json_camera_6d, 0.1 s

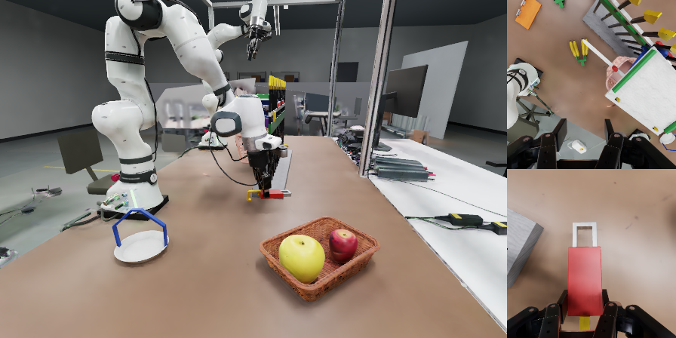R 40 87 884, 16 92 36, 30 30 -90, 45. L -11 -700 1485, -18 98 11, 50 19 -85, 54. Camera 454, 0 -95 -32
{"right": {"position": [0.040, 0.087, 0.884], "rotation": [0.939, -0.257, 0.229, 0.304, 0.304, -0.903], "gripper": 0.045}, "left": {"position": [-0.011, -0.700, 1.485], "rotation": [0.847, 0.100, 0.522, 0.499, 0.192, -0.845], "gripper": 0.054}}

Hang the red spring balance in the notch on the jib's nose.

{"right": {"position": [0.037, 0.082, 0.883], "rotation": [0.938, -0.260, 0.228, 0.304, 0.304, -0.903], "gripper": 0.005}, "left": {"position": [-0.011, -0.700, 1.485], "rotation": [0.847, 0.098, 0.522, 0.498, 0.192, -0.845], "gripper": 0.054}}
